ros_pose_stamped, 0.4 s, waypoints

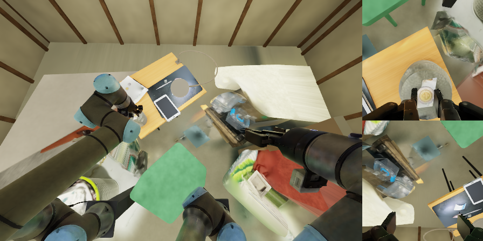R 373 -364 423, 47 1 -88, -1 100 0, 88. L 548 150 108, 1 0 -100, -17 99 0, 26. Camera 283 -106 789, 32 -2 -95, -1 -100 2
right_pose: {position: {x: 0.3729, y: -0.3639, z: 0.4231}, orientation: {x: -0.006, y: 0.970, z: 0.003, w: 0.241}}
right_gripper: {position: 0.0876}
left_pose: {position: {x: 0.5479, y: 0.1496, z: 0.1084}, orientation: {x: -0.083, y: 0.997, z: -0.001, w: 0.003}}
left_gripper: {position: 0.0263}

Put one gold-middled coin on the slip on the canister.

left_pose: {position: {x: 0.5462, y: 0.1501, z: 0.1069}, orientation: {x: -0.082, y: 0.997, z: -0.001, w: -0.004}}
left_gripper: {position: 0.0372}
